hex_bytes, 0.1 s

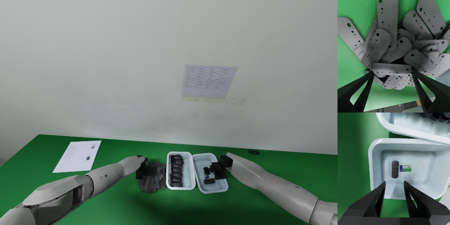R 331 847 321, -13 99 -1, -14 0 99, 45. L -147 946 348, 19 98 -7, 98 -18 11, 89. Base. Camera 985, 1 65 76, 100 -2 0

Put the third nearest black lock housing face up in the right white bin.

8008008008008008007E47FE802809800800800126800800800
